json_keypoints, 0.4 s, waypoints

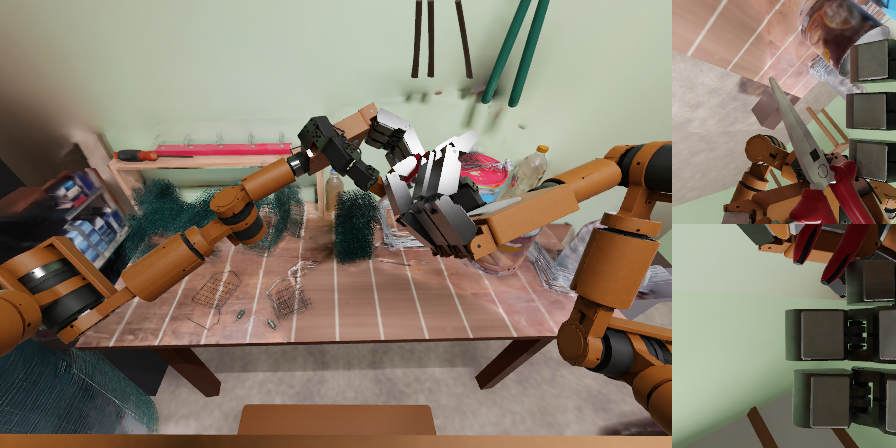R 469 -140 409, 79 31 53, 60 -55 -57, 16, tips -134 -55 129, -148 -103 118, -86 -98 114, -65 -124 101. L 484 -96 350, -72 -43 -54, 68 -58 -45, 66, tips -132 54 134, -159 130 129, -134 157 128, -107 180 117. Base. Head 0 43. Camera 84 2 627, 73 0 -68, 0 -100 0
{"right": {"points": [374.6, -177.9, 345.8, 458.3, -130.2, 419.7, 480.2, -150.3, 398.8], "thumb": [-133.6, -55.0, 129.2], "index": [-147.8, -103.1, 117.7], "middle": [-85.6, -98.1, 113.6], "ring": [-65.4, -123.6, 101.2]}, "left": {"points": [571.4, -44.0, 414.0, 513.7, -121.0, 330.4, 455.3, -71.0, 368.9], "thumb": [-132.1, 53.6, 133.9], "index": [-158.9, 129.8, 129.1], "middle": [-134.2, 157.4, 128.3], "ring": [-107.1, 180.4, 117.0]}, "base": [0.0, 0.0, 0.000], "head": [0.000, 0.751]}

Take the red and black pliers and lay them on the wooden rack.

{"right": {"points": [374.5, -177.8, 345.9, 458.9, -130.8, 418.9, 479.5, -149.7, 399.3], "thumb": [-134.5, -55.1, 128.8], "index": [-148.5, -103.6, 117.6], "middle": [-85.4, -97.9, 113.6]}, "left": {"points": [572.4, -42.5, 411.2, 514.2, -119.1, 328.0, 456.8, -70.0, 365.7], "thumb": [-132.1, 53.5, 134.0], "index": [-158.2, 129.2, 129.2], "middle": [-134.9, 158.0, 128.1], "ring": [-106.5, 179.7, 117.1]}, "base": [0.0, 0.0, 0.001]}
